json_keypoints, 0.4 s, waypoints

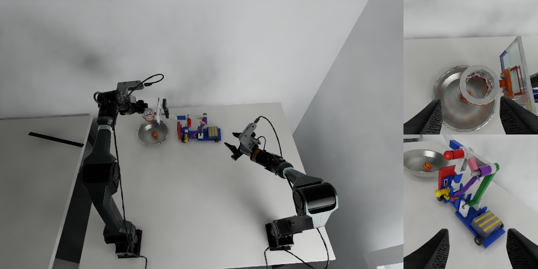R 360 -137 180, 69 61 -39, 71 -67 22, 56. L 480 270 273, 57 -15 -81, -6 -99 14, 56. Camera -187 15 1029, 57 -2 -82, -4 -100 -1
{"right": {"points": [277.2, -210.3, 226.7, 333.2, -111.9, 171.7, 387.3, -162.6, 188.4]}, "left": {"points": [411.7, 288.4, 370.0, 477.4, 232.8, 278.1, 482.1, 308.0, 267.4]}}

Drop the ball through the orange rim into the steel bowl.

{"right": {"points": [277.3, -210.3, 226.7, 333.0, -111.7, 171.7, 387.4, -162.8, 188.5]}, "left": {"points": [376.7, 303.8, 393.8, 440.2, 247.5, 300.7, 445.3, 322.8, 290.0]}}
